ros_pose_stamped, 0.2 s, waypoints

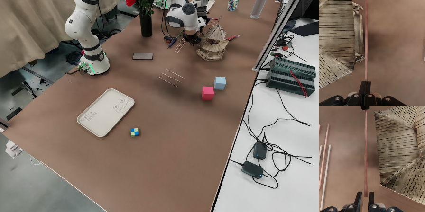R 516 -76 103, 0 46 -89, 100 1 1, 13. L 511 99 114, 20 -9 -97, -98 -1 -20, 3. Camera 857 -1141 858, -30 50 -81, 87 49 -2
right_pose: {position: {x: 0.5160, y: -0.0758, z: 0.1031}, orientation: {x: -0.683, y: -0.691, z: -0.170, w: 0.165}}
right_gripper: {position: 0.0133}
left_pose: {position: {x: 0.5111, y: 0.0988, z: 0.1138}, orientation: {x: -0.704, y: 0.701, z: -0.104, w: 0.042}}
left_gripper: {position: 0.0031}

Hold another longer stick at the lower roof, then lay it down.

right_pose: {position: {x: 0.4925, y: -0.1491, z: 0.1105}, orientation: {x: -0.812, y: -0.546, z: -0.154, w: 0.137}}
right_gripper: {position: 0.0137}
left_pose: {position: {x: 0.4922, y: 0.1000, z: 0.1070}, orientation: {x: -0.707, y: 0.698, z: -0.108, w: 0.039}}
left_gripper: {position: 0.0000}
